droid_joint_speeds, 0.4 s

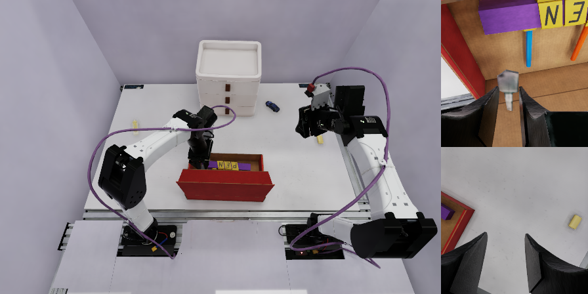R joints 0 71 73 -46 -20 -16, 323 -257 243, 67 33 -66, 42 -91 -2, 45. L joints -34 101 81 -67 7 -26, 233 104 105, -1 -14 -99, -14 -98 14, 24. Camera -117 27 853, 51 1 -86, 0 -100 -2

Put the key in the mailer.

[0.00, 0.00, 0.00, 0.00, 0.00, 0.00, 0.47, -0.22, 0.35, 0.28, 0.06, 0.05, -0.24, 1.00]
